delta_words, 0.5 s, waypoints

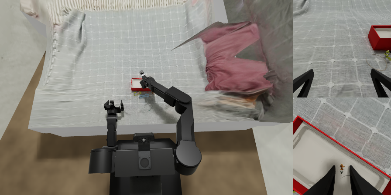R -9 1188 623, -26 87 41, 84 0 54, 25. L -239 1160 442, -2 34 94, 100 0 2, 99. Camera 1235, 1 93 38, 100 -1 0

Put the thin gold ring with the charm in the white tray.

R left 1 up 5 away 4 tipaway 0 open 2 L left 2 down 1 near 1 close 1
